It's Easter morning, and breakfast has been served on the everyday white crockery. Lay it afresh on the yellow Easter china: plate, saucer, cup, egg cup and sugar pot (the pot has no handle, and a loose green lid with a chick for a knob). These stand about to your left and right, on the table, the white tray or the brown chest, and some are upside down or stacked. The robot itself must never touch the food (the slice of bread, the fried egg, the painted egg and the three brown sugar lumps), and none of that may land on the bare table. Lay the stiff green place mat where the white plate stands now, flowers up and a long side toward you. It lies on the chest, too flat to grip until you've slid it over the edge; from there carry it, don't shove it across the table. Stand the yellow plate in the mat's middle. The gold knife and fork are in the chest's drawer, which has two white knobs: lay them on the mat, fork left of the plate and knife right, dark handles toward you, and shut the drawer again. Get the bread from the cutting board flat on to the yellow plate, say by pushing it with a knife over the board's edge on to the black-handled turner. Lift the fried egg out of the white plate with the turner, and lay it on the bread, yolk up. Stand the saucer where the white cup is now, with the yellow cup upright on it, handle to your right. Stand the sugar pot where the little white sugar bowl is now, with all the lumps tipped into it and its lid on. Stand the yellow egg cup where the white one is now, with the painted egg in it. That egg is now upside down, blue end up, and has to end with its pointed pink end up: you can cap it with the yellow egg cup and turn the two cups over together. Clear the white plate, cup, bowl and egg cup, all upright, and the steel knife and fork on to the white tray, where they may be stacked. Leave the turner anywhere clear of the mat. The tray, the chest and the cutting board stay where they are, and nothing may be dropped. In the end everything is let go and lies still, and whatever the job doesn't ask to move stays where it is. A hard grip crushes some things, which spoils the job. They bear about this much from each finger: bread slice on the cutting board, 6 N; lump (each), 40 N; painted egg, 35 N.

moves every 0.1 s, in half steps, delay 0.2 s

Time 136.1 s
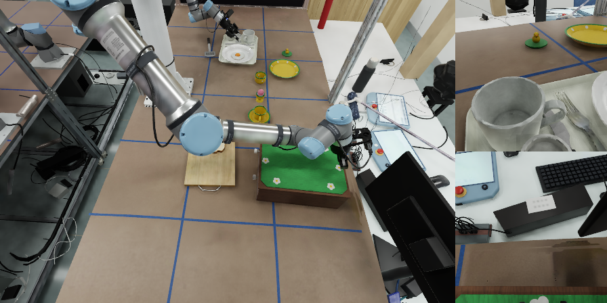C555 R619710381541591496490500400039 L521742681575557466459500409055

R558534497502502500500 L467476514
R546536497 L436450528
R532536500 L408428542
R518530503 L406426542
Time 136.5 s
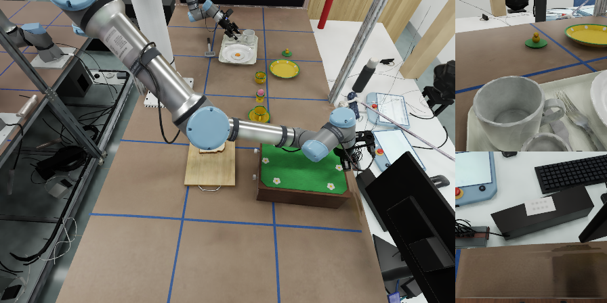C555 R624713379541591496490500401039 L518740682575557466459500409065

R508526506 L414430539
R504518506 L441448526
R502512506 L465466516
R502508506 L480480507
